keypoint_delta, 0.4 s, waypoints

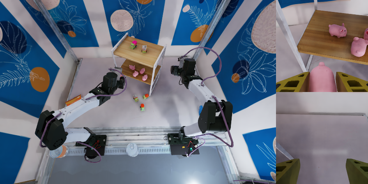R 283 639 572, -2 51 86, 100 0 3, 57. L -126 623 477, 23 44 87, 97 -3 -24, 30. Camera 850, -1 87 50, 100 1 0

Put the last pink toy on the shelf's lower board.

R500500500495500500504500501 L505508522482502503526499493
